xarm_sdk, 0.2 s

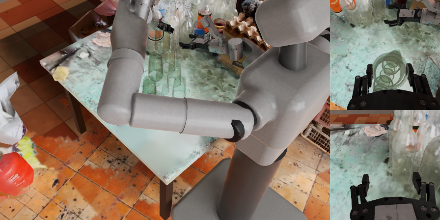R 569 -222 195, 95 14 -28, 14 -99 -2, 70. L 475 30 438, 30 -65 -70, -91 -42 -1, 54. Camera -251 725 1176, 46 -45 -76, -69 -72 2
right.set_servo_cartesian([568.7, -221.9, 195.0, -175.5, -74.0, 3.9])
right.set_gripper_position(850)
left.set_servo_cartesian([474.5, 30.1, 437.6, -179.6, -45.4, -65.8])
left.set_gripper_position(652)

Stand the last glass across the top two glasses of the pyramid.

left.set_servo_cartesian([473.8, 31.0, 431.0, -180.0, -45.3, -65.5])
left.set_gripper_position(520)
